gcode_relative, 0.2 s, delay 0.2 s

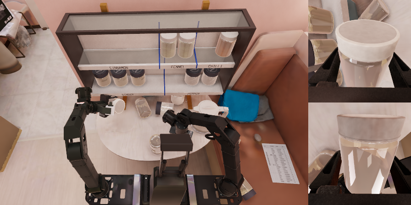R 233 -102 383, 13 -6 -99, -41 -91 1, 78. L 376 253 510, 51 -59 -62, -69 15 -71, 79. Camera -173 23 1320, 57 1 -82, -1 -100 -3

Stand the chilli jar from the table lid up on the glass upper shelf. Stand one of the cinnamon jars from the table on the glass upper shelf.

T1 G91 G1 X8.9 Y1.9 Z27.5 A-1.0 B-7.0 C2.8 S37.1
T2 G91 G1 X2.8 Y6.0 Z22.8 A-5.2 B0.1 C6.1 S38.4
